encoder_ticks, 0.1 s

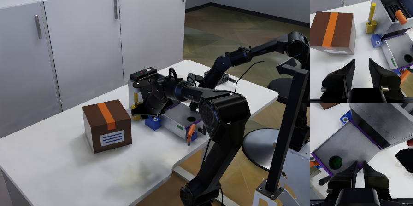R joints 28 95 -62 15 35 -26, 333 -68 78, 34 32 -89, 69 -72 1, 14. L joints -14 74 -53 -8 37 6, 327 189 151, 56 -17 -81, -29 -96 0, 34. Camera -366 801 762, 63 -58 -52, -68 -73 0
2370,3127,1340,2216,2446,1757,14,1893,2886,1444,1956,2469,2119,34

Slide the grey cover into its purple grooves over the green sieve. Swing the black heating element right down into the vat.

2371,3127,1340,2216,2444,1757,30,1893,2886,1444,1956,2469,2119,35
